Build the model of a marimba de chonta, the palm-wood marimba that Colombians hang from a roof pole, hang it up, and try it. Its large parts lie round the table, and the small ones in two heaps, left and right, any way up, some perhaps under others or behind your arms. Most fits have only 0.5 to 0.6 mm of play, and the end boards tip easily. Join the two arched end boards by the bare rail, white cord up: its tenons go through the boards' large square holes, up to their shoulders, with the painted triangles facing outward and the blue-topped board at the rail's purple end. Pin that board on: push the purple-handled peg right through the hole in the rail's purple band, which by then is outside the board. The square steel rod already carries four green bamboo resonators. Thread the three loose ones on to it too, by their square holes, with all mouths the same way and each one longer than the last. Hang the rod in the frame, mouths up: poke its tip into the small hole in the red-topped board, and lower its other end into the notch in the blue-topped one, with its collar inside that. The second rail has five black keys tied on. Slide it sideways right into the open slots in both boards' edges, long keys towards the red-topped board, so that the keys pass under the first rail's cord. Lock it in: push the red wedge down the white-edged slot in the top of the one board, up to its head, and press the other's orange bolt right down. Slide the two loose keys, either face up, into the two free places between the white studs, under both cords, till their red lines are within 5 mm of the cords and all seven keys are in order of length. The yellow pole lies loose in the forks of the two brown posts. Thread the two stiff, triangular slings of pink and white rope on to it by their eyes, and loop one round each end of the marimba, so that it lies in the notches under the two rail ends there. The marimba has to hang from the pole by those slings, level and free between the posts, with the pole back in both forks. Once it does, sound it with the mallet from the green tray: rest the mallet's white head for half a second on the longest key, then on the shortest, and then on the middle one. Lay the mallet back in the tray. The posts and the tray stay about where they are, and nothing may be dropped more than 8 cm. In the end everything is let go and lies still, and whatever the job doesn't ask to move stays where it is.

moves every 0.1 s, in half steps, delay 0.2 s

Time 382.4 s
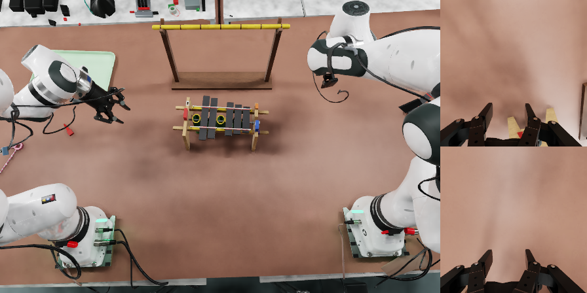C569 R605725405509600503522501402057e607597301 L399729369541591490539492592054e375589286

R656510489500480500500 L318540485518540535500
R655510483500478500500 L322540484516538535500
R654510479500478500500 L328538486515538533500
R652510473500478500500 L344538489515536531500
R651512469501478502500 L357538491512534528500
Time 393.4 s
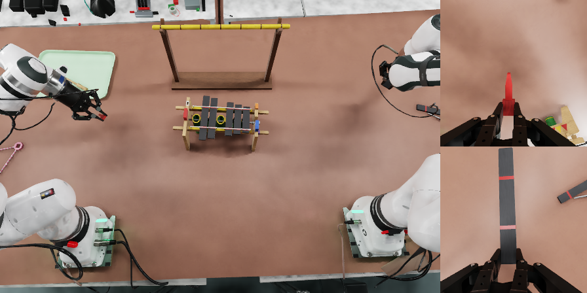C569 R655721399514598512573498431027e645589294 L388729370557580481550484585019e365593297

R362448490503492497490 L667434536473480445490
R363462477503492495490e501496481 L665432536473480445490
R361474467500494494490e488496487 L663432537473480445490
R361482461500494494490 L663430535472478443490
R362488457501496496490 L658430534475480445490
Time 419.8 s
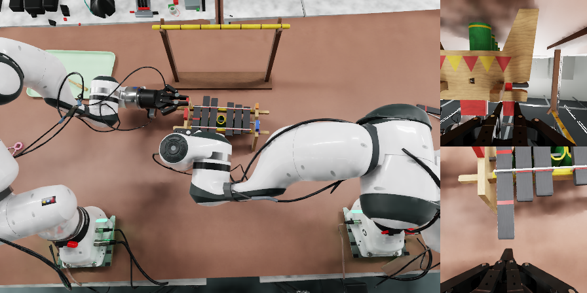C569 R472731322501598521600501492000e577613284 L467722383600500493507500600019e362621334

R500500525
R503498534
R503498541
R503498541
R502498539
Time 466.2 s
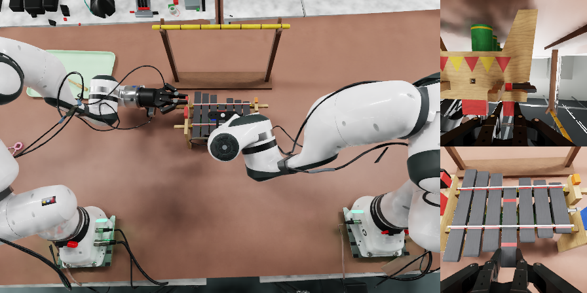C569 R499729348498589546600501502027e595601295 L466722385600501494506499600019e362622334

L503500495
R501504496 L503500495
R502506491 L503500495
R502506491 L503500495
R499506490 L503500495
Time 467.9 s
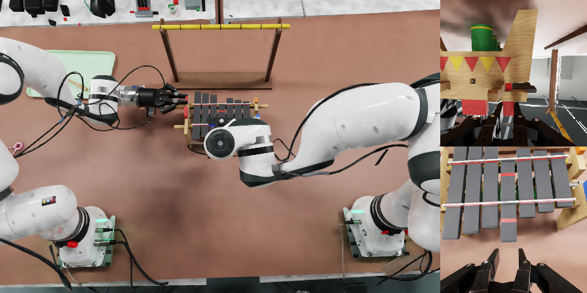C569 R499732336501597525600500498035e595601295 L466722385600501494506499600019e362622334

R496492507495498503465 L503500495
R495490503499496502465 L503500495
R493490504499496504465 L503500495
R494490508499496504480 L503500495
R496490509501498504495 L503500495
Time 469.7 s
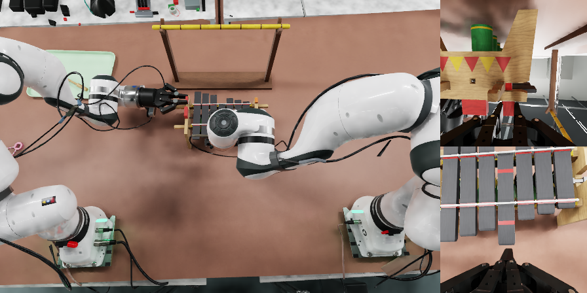C569 R500731340499598521600501499000e596601298 L466722385600501494506499600020e362622334

R491504529 L503500495
R490506523 L503500495
R489508522 L503500495
R489508522 L503500495
R490510523 L503500495
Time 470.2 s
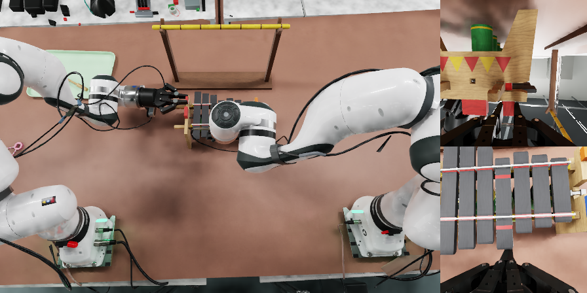C569 R501730344499598521600502499000e597601299 L466722385600501494506499600019e362622334

R488510526 L503500495
R488512526 L503500495
R487514520 L503500495
R487514514 L503500495
R488514509 L503500495
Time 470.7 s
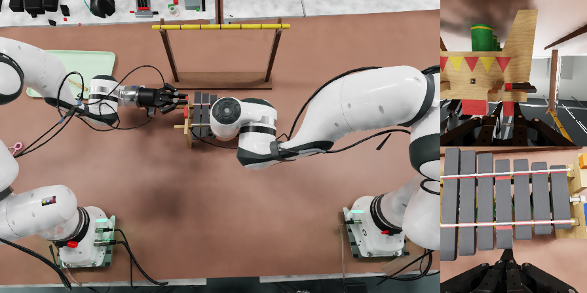C569 R501729347498598522600502499000e597601300 L466722385600501494506499600020e362622334

R488514508 L503500495
R488514508 L503500495
R488514509 L503500495
R489512507 L503500495
R491510506 L503500495
R494504502 L503500495
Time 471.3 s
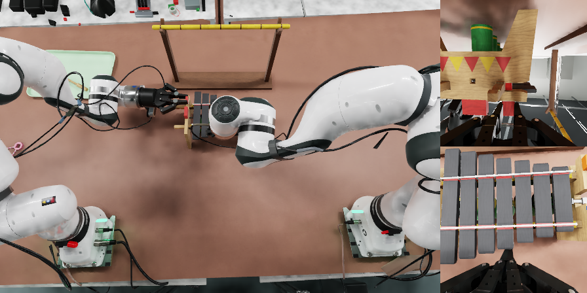C569 R500731348498598521600502499000e596602301 L466722385600501494506499600019e362622334

L503500495
R501496496 L503500495
R503496495 L503500495
R505496495 L503500495
R505496497 L503500495
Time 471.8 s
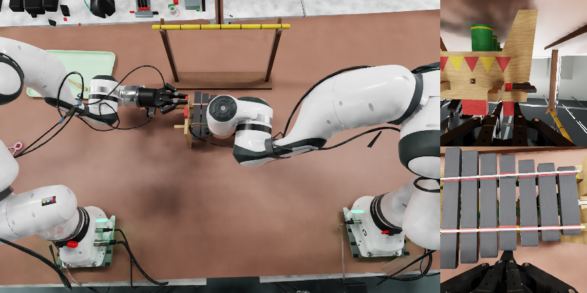C569 R498732349498598521600502499000e595603302 L466722385600501494506499600019e362622334

R506496498 L503500495
R508496498 L503500495
R506496498 L503500495
R506496498 L503500495
R506496498 L503500495
R504496499 L503500495
R504496499 L503500495
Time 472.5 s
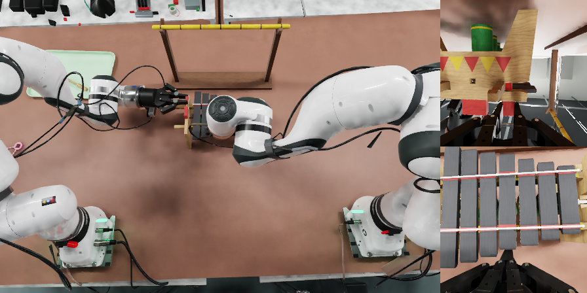C569 R499732349499598521600501499000e595603301 L466722385600501494506499600019e362622334

R503498497 L503500495
R503500497 L503500495
R503502497 L503500495
R503502497 L503500495
R504490478 L503500495
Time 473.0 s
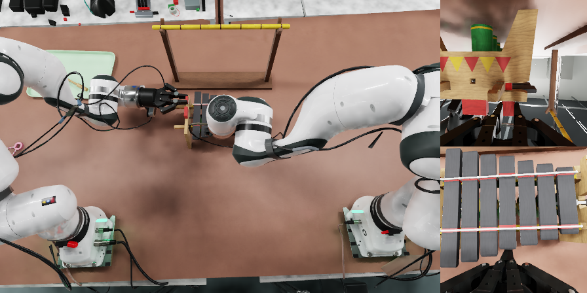C569 R499731349499598521600501499000e596602301 L466722385600501494506499600019e362622334

R503478458 L503500495
R516440460500498500540 L503500495
R529408469500498500540 L503500495
R563398518502494501540 L503500495
R591400560502488501533 L503500495
R619422594505486503521 L503500495
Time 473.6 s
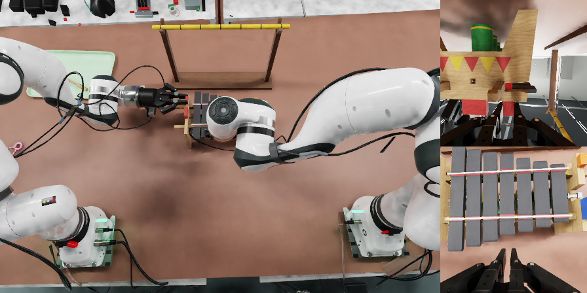C569 R501721344499598521600501500024e601598297 L466723385600501494506499600020e362622334

R631440610505486503508 L503500495
R636464610505486503500 L503500495
R630480604503486505500 L503500495
R629498600503486505500 L503500495
R628510598505486505500 L503500495
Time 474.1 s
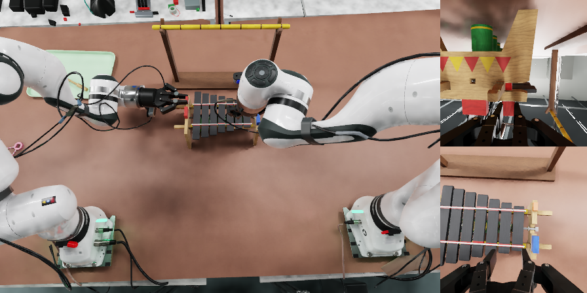C569 R528709365497598522600500510045e617591291 L466723385600501494506499600020e362622334

R628516598506486507500 L503500495
R626520597506486507500 L503500495
R626520597506486507500 L503500495
R626518598507486504500 L503500495
R627516600507486504500 L503500495
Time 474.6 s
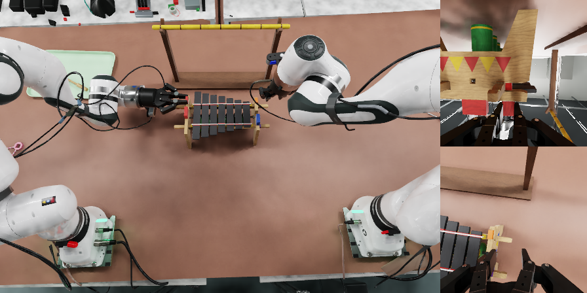C569 R551713382494597522598502517045e624589291 L466723385600501494506499600020e362622334

R627516600507486504500 L503500495
R630518597507486504500 L503500495
R631522595509486502500 L503500495
R636530590509486502500 L503500495
R639534587509484502500 L503500495
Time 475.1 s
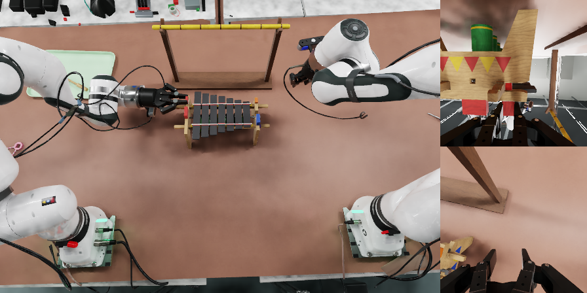C569 R578715399490597523597504526045e628589294 L466723385600501494506499600020e362622334

R646538579508484500500 L503500495
R653538575510482499500 L503500495
R656538570510482497500 L503500495
R658536569510482497500 L503500495
R659536573510482497500 L503500495
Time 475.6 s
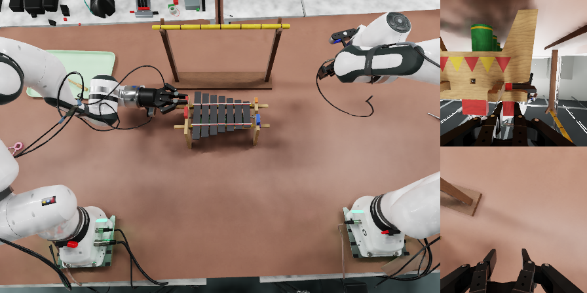C569 R607721409484596524593507536045e631590300 L466723385600501494506499600020e362622334

R660534577509482495500 L503500495
R662536570507482496500 L503500495
R663536559503482497500 L503500495
R667532544504482499500 L503500495
R670528531504482499500 L503500495
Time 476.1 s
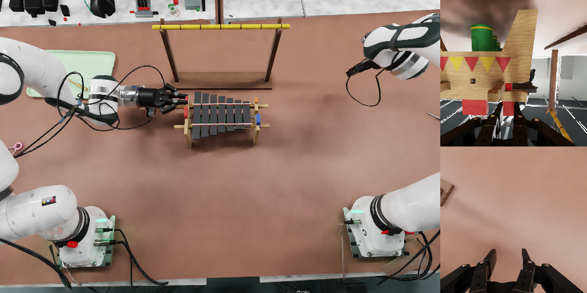C569 R637726416481594527588504547045e635593307 L466723385600501494506499600020e362622334

R671522512504482499500 L503500495
R671518497504482499500 L503500495
R668514486504482499500 L503500495
R668514479502482499500 L503500495
R670514477502482499500 L503500495
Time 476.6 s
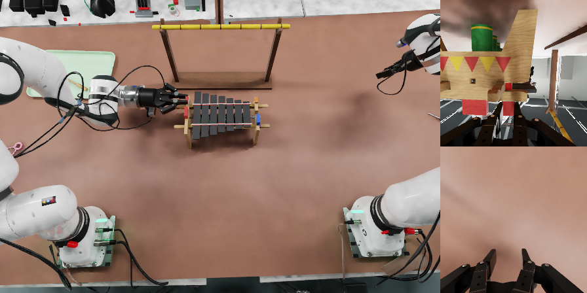C569 R669728414477593527582504557045e642595313 L466723385600501494506499600020e362622334

R672516476502482499500 L503500495
R674522469502482499500 L503500495
R672528464502480499500e576540542 L503500495
R666536449502480499500e579542539 L503500495
R663542437502478499500 L503500495
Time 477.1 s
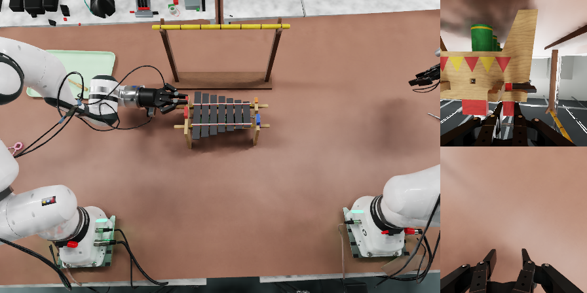C569 R702728404472592528574502567045e653598315 L466723385600501494506499600020e362622334

R647550425500478500500 L503500495
R636554420500478500500 L503500495
R619556420498480501500 L503500495
R609556421498480499500 L503500495
R597552428498482499500 L503500495
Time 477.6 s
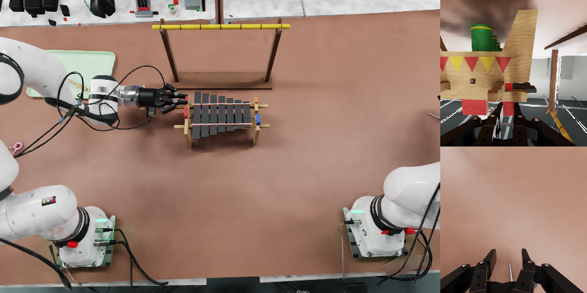C569 R723733389468591528566501575045e664603317 L466723385600501494506499600020e362622334

R587548433498484499500 L503500495
R576542442496486499500 L503500495
R569540448496486499500 L503500495
R553532465494490500500 L503500495
R537528477494492500500 L503500495
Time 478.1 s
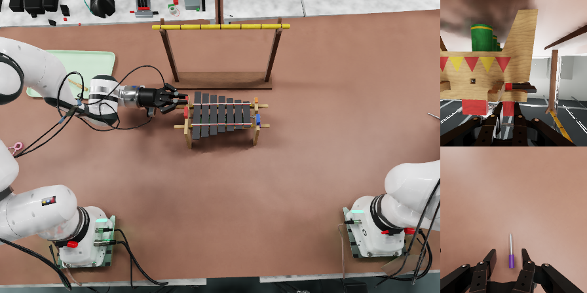C569 R737738377465590527559498581045e672607318 L466723385600501494506499600020e362622334

R527524486491494498500 L503500495
R522522490491496498500 L503500495
R522520488491496498500 L503500495
R522520488491496498500 L503500495
R519520487491496498500 L503500495
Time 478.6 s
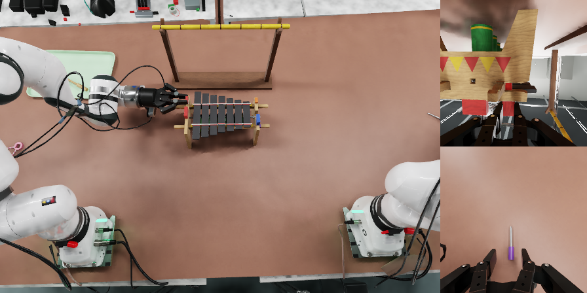C569 R738739376465590527558498582045e674609318 L466723385600501494506499600020e362622334

R516516490494498500500 L503500495
R509508494 L503500495
R503502497 L503500495
R498496501 L503500495
R497494503 L503500495
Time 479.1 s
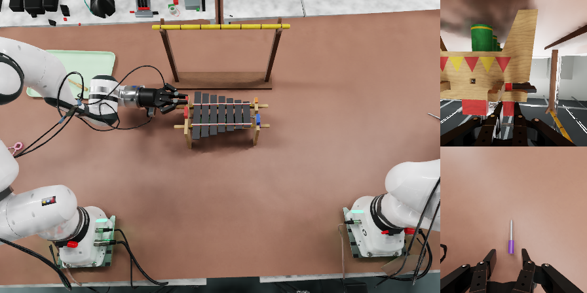C569 R741742374465591523556501583045e675611320 L466723385600501494506499600020e362622334

R494494502 L503500495
R496494501 L503500495
R496494499 L503500495
R498494499 L503500495
R498494499 L503500495
